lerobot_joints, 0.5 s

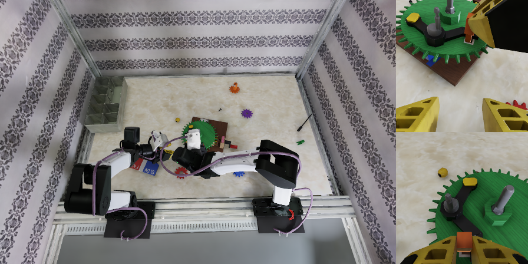R joints 71 105 60 -4 50 42, 263 47 106, 86 13 -49, 15 -99 0, 11. L joints -4 76 23 2 54 39, 244 144 84, 29 -84 -46, -93 -37 9, 36. Camera -177 22 957, 50 0 -87, -2 -100 -1
{"right_j1.pos": 70.9, "right_j2.pos": 105.4, "right_j3.pos": 59.6, "right_j4.pos": -4.1, "right_j5.pos": 50.3, "right_j6.pos": 42.1, "right_grip.pos": 12, "left_j1.pos": -3.6, "left_j2.pos": 75.7, "left_j3.pos": 23.0, "left_j4.pos": 1.8, "left_j5.pos": 53.9, "left_j6.pos": 38.7, "left_grip.pos": 38}

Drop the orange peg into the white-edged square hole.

{"right_j1.pos": 71.1, "right_j2.pos": 105.2, "right_j3.pos": 60.8, "right_j4.pos": -7.1, "right_j5.pos": 50.9, "right_j6.pos": 42.5, "right_grip.pos": 0, "left_j1.pos": -3.6, "left_j2.pos": 75.7, "left_j3.pos": 23.0, "left_j4.pos": 1.8, "left_j5.pos": 53.9, "left_j6.pos": 38.7, "left_grip.pos": 38}
